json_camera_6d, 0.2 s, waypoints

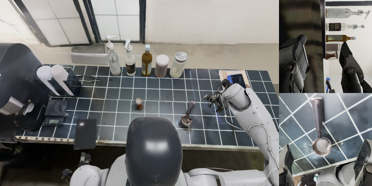R 412 58 938, -6 16 99, 78 62 -5, 96. L -340 381 1006, -7 -88 47, -1 -47 -88, 46. Camera 1070, -1 -47 -89
{"right": {"position": [0.412, 0.058, 0.938], "rotation": [0.623, -0.765, 0.164, 0.780, 0.624, -0.052], "gripper": 0.096}, "left": {"position": [-0.340, 0.381, 1.006], "rotation": [-0.998, 0.068, -0.020, -0.014, -0.467, -0.884], "gripper": 0.046}}

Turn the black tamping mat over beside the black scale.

{"right": {"position": [0.412, 0.058, 0.938], "rotation": [0.623, -0.765, 0.164, 0.780, 0.624, -0.052], "gripper": 0.096}, "left": {"position": [-0.340, 0.381, 1.006], "rotation": [-0.997, 0.069, -0.023, -0.012, -0.464, -0.886], "gripper": 0.045}}
